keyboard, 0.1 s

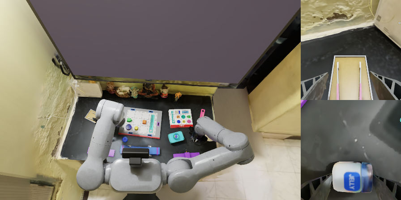R 352 1265 375, 0 100 0, -75 0 66, 47. L -368 1205 520, -73 59 34, 42 0 91, 56. Camera 1285, 2 88 48, 100 -2 0

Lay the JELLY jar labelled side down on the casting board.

R> d1 r2 x11 L> d1 r2
